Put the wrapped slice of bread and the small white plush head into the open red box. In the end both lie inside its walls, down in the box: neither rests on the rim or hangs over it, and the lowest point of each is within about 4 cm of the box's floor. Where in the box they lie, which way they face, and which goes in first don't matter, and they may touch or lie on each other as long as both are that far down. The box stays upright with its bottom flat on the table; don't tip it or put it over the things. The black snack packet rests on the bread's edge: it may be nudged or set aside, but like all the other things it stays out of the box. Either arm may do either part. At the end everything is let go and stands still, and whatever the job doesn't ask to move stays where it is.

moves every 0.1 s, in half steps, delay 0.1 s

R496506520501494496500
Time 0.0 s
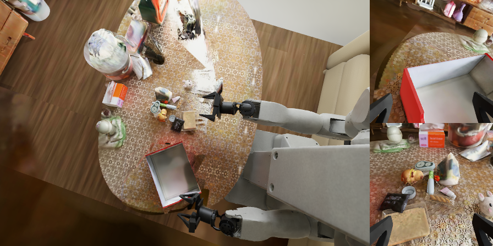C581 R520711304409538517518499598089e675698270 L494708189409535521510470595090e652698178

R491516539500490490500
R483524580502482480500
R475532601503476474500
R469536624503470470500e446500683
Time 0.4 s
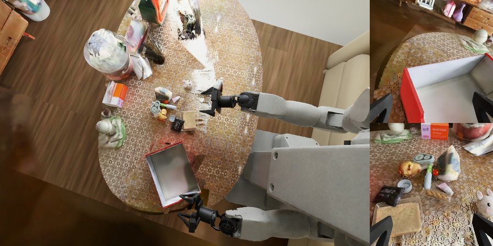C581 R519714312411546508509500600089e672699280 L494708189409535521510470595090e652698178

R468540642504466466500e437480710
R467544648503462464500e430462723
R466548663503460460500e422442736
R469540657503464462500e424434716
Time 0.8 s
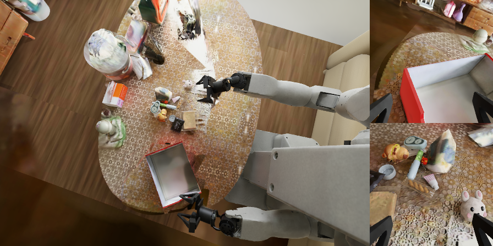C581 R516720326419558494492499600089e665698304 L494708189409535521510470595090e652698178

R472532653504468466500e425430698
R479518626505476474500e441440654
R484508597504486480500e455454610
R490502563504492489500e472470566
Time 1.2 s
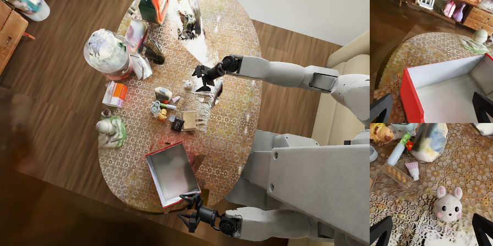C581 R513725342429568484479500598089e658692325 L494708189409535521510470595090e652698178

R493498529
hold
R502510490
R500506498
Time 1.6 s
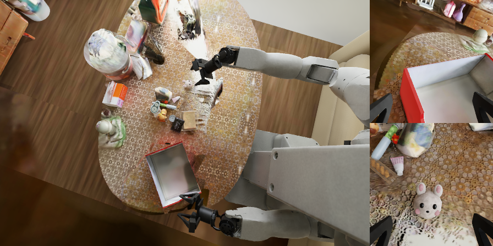C581 R512725348432571484476499597089e655689333 L494708189409535521510470595090e652698178

hold
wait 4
R494516497
R487534494
R481550490
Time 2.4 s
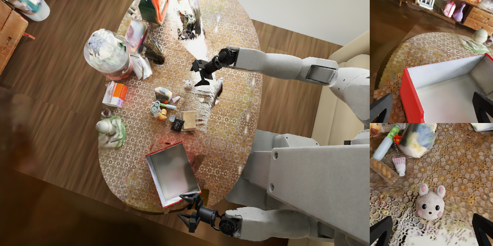C581 R511727347431571483476500597089e654689332 L494708189409535521510470595090e652698178

R479548494
R478536498
R482528499
R484522499
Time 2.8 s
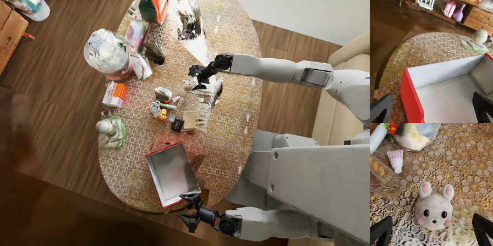C581 R508736345432571483476500597089e651692329 L494708189409535521510470595090e652698178

R488518500
R492512501
R492510501
R492512501
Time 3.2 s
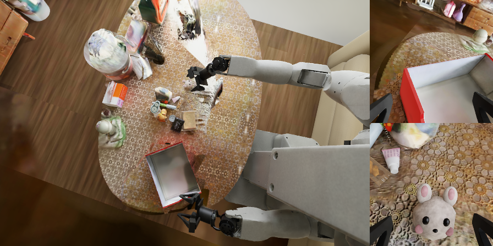C581 R506739345431571483476500597089e649693329 L494708189409535521510470595090e652698178

R492514501e491498506
R492512501e493498507
R492510501
R495504507502502500460
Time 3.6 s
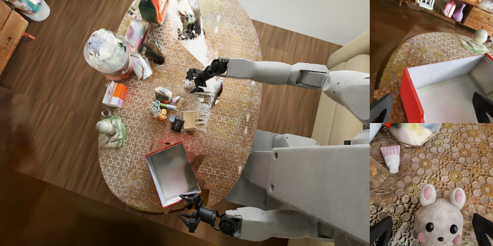C581 R505743343432571482476501597089e648693328 L494708189409535521510470595090e652698178

R495498507502502500460
R497498504500500500463
R498498502500500500483
R497498504500500500491
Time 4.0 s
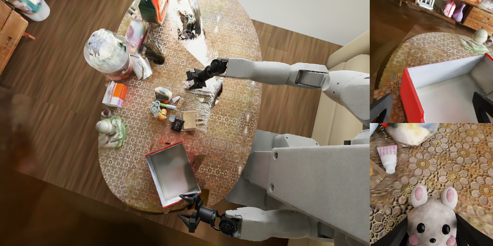C581 R505743344431571483476500597048e647693328 L494708189409535521510470595090e652698178

R497498504500500500492
R499498504500500500492
hold
hold
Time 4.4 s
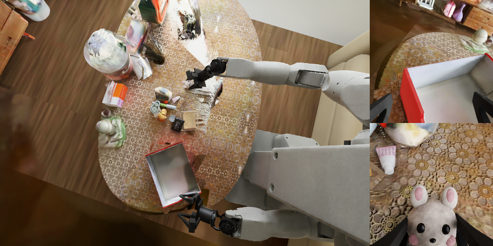C581 R505743344431571483477500597047e647693329 L494708189409535521510470595090e652698178

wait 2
R500480498500500500504 L506488491
R501460496 L513476482
R498430477502486500500 L528466458e527490430
R494408456502472500500 L543468443e541480408
R494398442504464499500 L562480418e562466397
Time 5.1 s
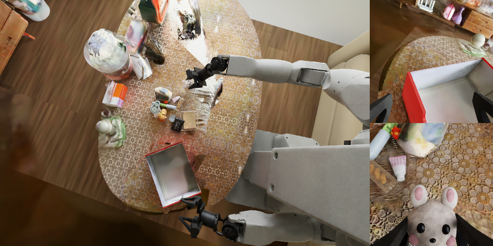C581 R505735341433571479471501596047e647691332 L497703185408534521510468594090e655697173

R492394435504462499500 L570490405
R487406414504460501500 L566500419
R485422404506460501500 L559506434
R486448390504456501500 L546504451e546462460
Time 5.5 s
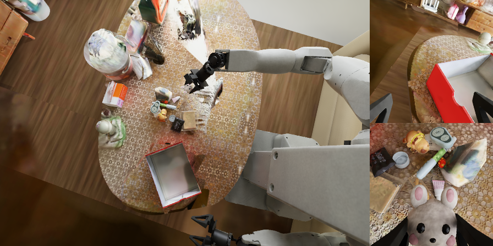C581 R504717326442572463447500584047e643683344 L509701167409535520510471595090e666690159

R485464381504456501500 L534502461e535468466
R479474382504458503500 L518500481
R477480384504460503500e424492512 L505498493
R475482380503462505500e420498502 L499498504
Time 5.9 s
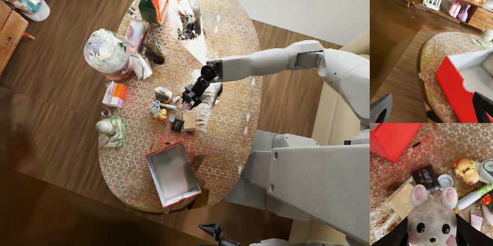C581 R502713301457574448424501565047e632680348 L514701160409536520510471595090e673685154

R477484380504462503500 L499498504
R476482378502460502500
R473482369499460504500
R471486369501460504500
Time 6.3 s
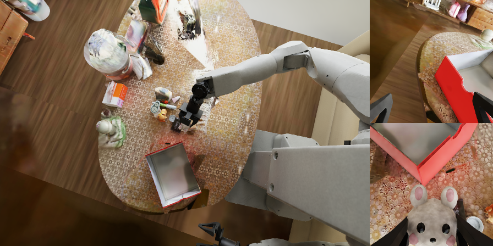C581 R501712277473575440409500541047e617681347 L514701161409536520510471595090e673685154

R474486367501460504500
R473482369499460504500
R473482371500462502500
R473484369500462502500
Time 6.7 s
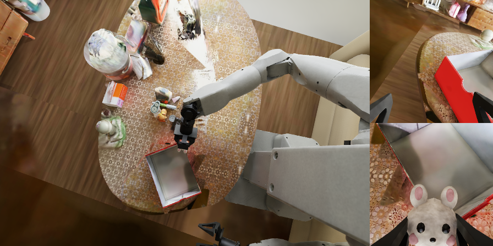C581 R499713252491576435401500514047e599683338 L514701161409536520510471595090e673685154

R476486367500460502500
R476486365500458502500
R476486365502456502500
R477484372500462502500
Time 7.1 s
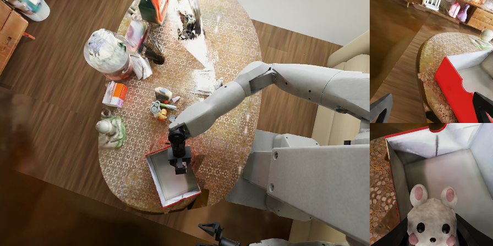C581 R496713227510576436401501485047e580683324 L514701161409536520510471595090e673685154

R478482378500470502500
R485488406500478502500
R491492429500482502500
R494494464500490502500
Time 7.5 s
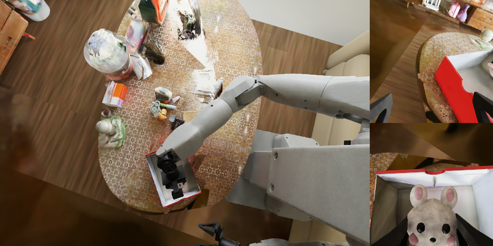C581 R494711207522576440406501466047e565681309 L514701161409536520510471595090e673685154

R494500489
hold
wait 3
R498520500
R498540500
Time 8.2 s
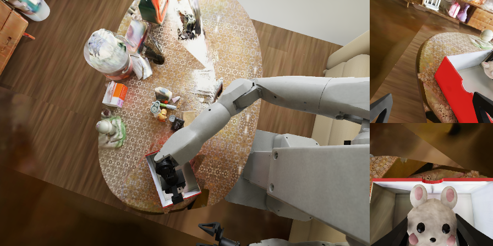C581 R493711204524577440407500463047e563680306 L514701161409536520510471595090e673685154

R500564502
R507576495
R509566494
R507562493
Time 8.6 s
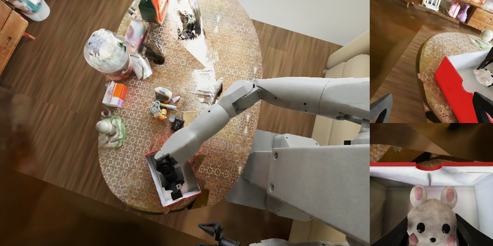C581 R492722205523577441407500464047e565682304 L514701161409536520510471595090e673685154

R503558494
R503556492
R503534494
R505528495
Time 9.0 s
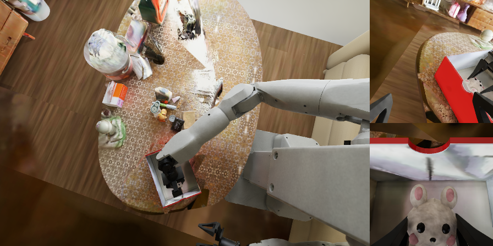C581 R492733205523577441407500464047e566684302 L514701161409536520510471595090e673685154

R505528495
R503528492
R505528495
R505518495
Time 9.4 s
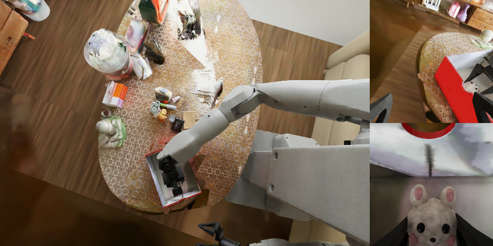C581 R492737205523577441407500464047e567685301 L514701161409536520510471595090e673685154

R503514494
R503514494
R503516494
R505518495
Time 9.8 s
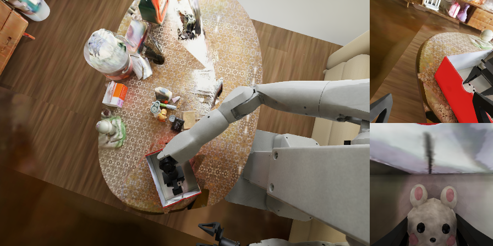C581 R492740205523577441407500464047e567686300 L514701161409536520510471595090e673685154

R505516495
R503510494500500500525
R503504494498500500525
R503500494498500500518
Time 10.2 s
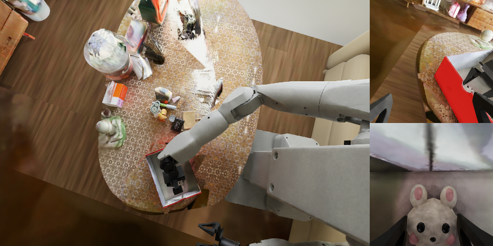C581 R492742205523577441407500464061e568686299 L514701161409536520510471595090e673685154

R503502494
R503502494
R503502494
R503502496
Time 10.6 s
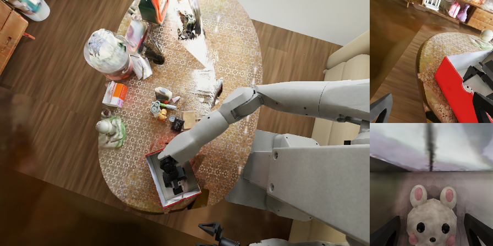C581 R492743205523577440407500463071e568686299 L514701161409536520510471595090e673685154

hold
hold
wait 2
R500478498
R500458498
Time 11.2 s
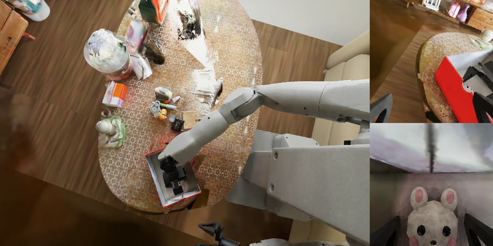C581 R493743205523577440407500464071e568686299 L514701161409536520510471595090e673685154

R501432508504500501500
R499412516506502501500
R496396546513506505500
R496388566519508508500
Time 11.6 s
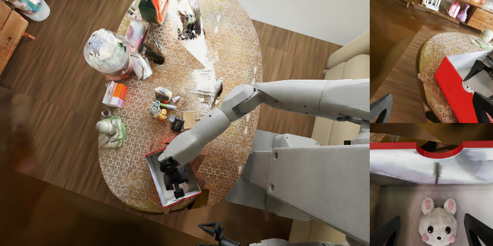C581 R495730205524578442407502464071e567684303 L514701161409536520510471595090e673685154

R505406596523510508519
R505424615525512509519
R512454632527512507512
R513474639527512507500
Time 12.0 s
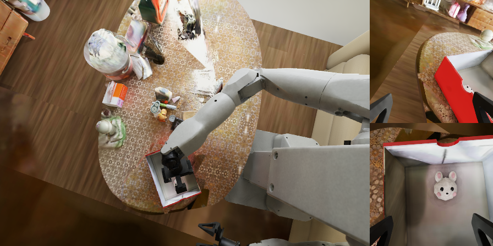C581 R496712221517587453405502470088e567677319 L514701161409536520510471595090e673685154

R516494643527512507500e529446607
R518504644526510505500e535444606
R518512646526510505500
R512510647525512507500
